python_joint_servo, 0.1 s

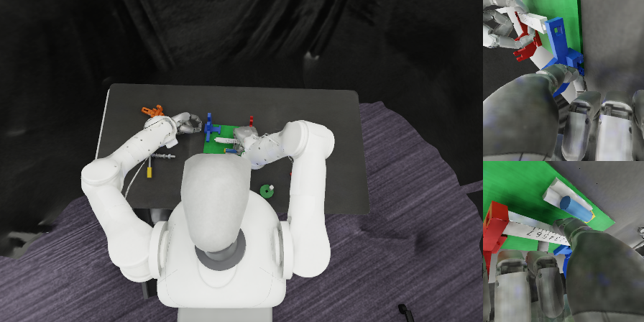R joints 108 -8 -65 93 -36 -41 -22, 457 -41 27, 6 26 -96, -99 10 -4, 17, tips -36 -86 194, -35 -110 193, -17 -77 100, 3 -78 93, 23 -84 83. L joints 74 -39 -11 65 -48 8 -5, 525 110 32, -15 -74 -66, 87 22 -44, 0, tips -37 90 189, -37 96 189, -20 75 101, 1 77 96, 18 80 85. Camera -9 -42 1240, 30 -2 -95, -2 -100 1
right.servo_j([1.879, -0.135, -1.130, 1.617, -0.628, -0.715, -0.379])
right.gripper.move(0.017)
right.move_thumb(-0.036, -0.086, 0.194)
right.move_index(-0.035, -0.110, 0.193)
right.move_middle(-0.017, -0.077, 0.100)
right.move_ring(0.003, -0.078, 0.093)
right.move_little(0.023, -0.084, 0.083)
left.servo_j([1.289, -0.689, -0.189, 1.134, -0.829, 0.134, -0.083])
left.gripper.move(0.000)
left.move_thumb(-0.037, 0.090, 0.189)
left.move_index(-0.037, 0.096, 0.189)
left.move_middle(-0.020, 0.075, 0.101)
left.move_ring(0.001, 0.077, 0.096)
left.move_little(0.018, 0.080, 0.085)

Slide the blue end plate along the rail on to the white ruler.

right.gripper.move(0.000)
right.move_thumb(-0.037, -0.085, 0.194)
left.servo_j([1.302, -0.665, -0.209, 1.091, -0.879, 0.173, -0.032])
